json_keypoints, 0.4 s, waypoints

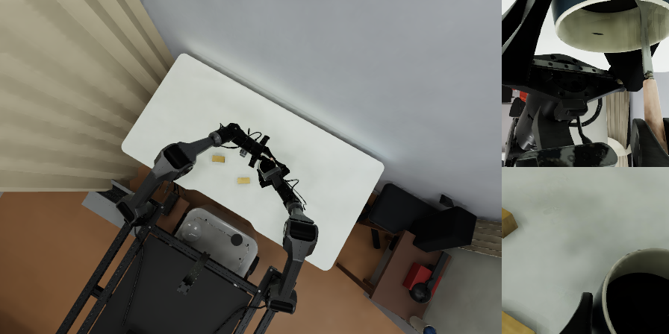R 412 -40 67, 43 73 -52, 86 -51 -1, 86. L 437 -37 155, 2 -86 -51, 100 3 0, 11. Camera 277 -26 1189, 8 5 -100, 50 -87 0
{"right": {"points": [359.7, -127.9, 130.4, 365.9, -12.7, 67.7, 457.4, -67.2, 67.1]}, "left": {"points": [433.7, 66.2, 215.6, 452.1, -36.7, 154.7, 421.1, -37.6, 154.7]}}

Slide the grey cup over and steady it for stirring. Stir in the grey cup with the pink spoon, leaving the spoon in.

{"right": {"points": [359.6, -127.9, 130.5, 372.2, -16.5, 67.7, 451.0, -63.5, 67.1]}, "left": {"points": [454.6, 49.1, 216.4, 458.5, -44.1, 140.2, 439.2, -46.5, 144.7]}}
